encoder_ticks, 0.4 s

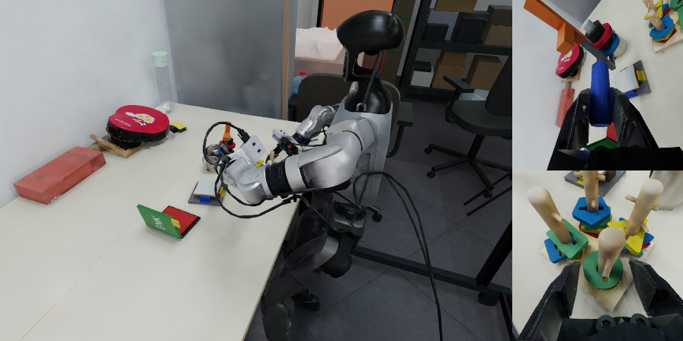R joints -11 -48 31 -41 49 47 -8, 238 -52 37, 53 57 -62, 73 -68 0, 54. L joints -65 107 -87 2 -28 -51 -16, 295 193 193, 59 -71 -38, -59 -6 -81, 20. Camera -16 792 627, 28 -77 -57, -94 -35 0
1928,1502,2404,1586,2601,2580,1955,54,1308,3270,1058,2074,1730,1470,1866,20

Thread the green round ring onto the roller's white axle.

1937,1503,2422,1599,2569,2552,1973,52,1308,3270,1058,2074,1730,1470,1866,8
